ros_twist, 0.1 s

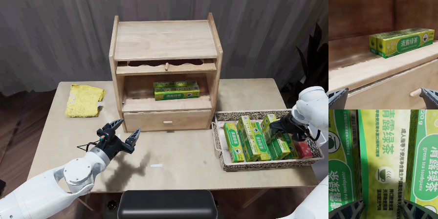R 467 -485 89, 12 1 -99, -6 100 0, 27. L 429 123 206, 84 -51 -21, -52 -86 0, 70. Camera 1 3 910, 58 -1 -81, -1 -100 0

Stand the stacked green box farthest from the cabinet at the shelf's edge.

right_twist: {linear: {x: -0.007, y: -0.004, z: 0.069}, angular: {x: 0.00, y: 0.00, z: 0.00}}
right_gripper: {position: 0.018}
left_twist: {linear: {x: 0.000, y: 0.000, z: 0.000}, angular: {x: 0.00, y: 0.00, z: 0.00}}
left_gripper: {position: 0.070}
